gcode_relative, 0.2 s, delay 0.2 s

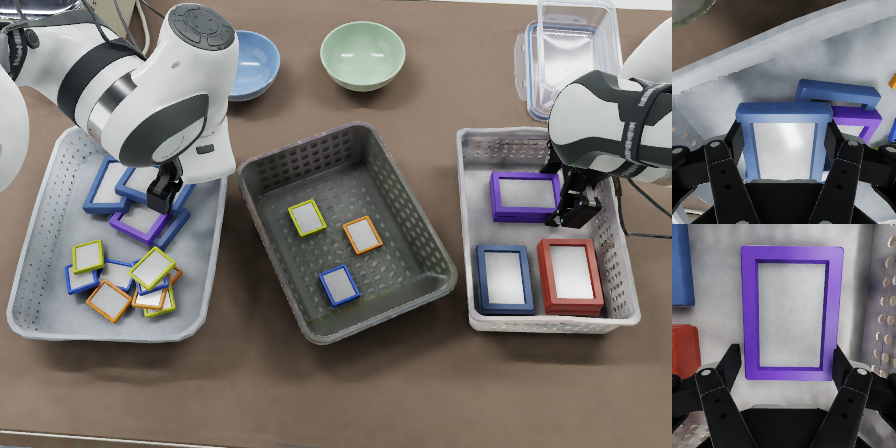R 537 -265 14, -1 22 -97, 100 6 0, 77. L 503 277 34, 0 30 -95, -96 26 8, 66. Camera 11 -2 858, 48 4 -88, 8 -100 -1

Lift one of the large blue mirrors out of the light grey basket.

T1 G91 G1 X0.6 Y0.1 Z0.1 A0.0 B0.0 C0.0 S77.3
T2 G91 G1 X0.0 Y0.0 Z0.0 A0.0 B0.0 C0.0 S50.6
